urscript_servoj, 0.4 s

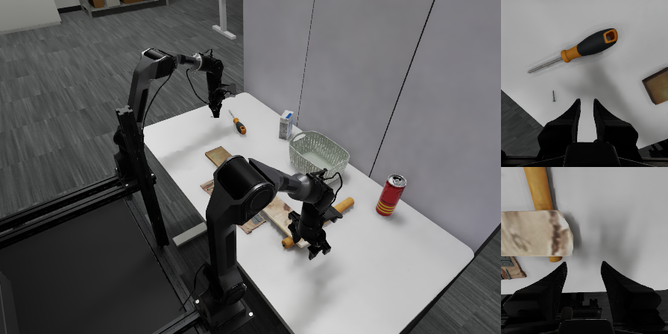R joints 0 92 -48 -1 50 0, 259 -306 72, -1 1 -100, -1 -100 -1, 56. L joints 14 117 -88 0 63 52, 399 405 81, 2 2 -100, -57 -82 -2, 21. Camera -171 -643 840, 43 61 -67, 82 -58 1
servoj([-0.0058, 1.6057, -0.8339, -0.0106, 0.8710, 0.0027]) # right
rq_move(112) # right
servoj([0.2504, 2.0397, -1.5376, -0.0057, 1.0935, 0.9144]) # left
rq_move(202) # left

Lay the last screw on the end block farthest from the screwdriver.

rq_move(113) # right
servoj([0.3648, 2.1936, -1.7549, -0.0224, 1.1719, 1.0629]) # left
rq_move(201) # left
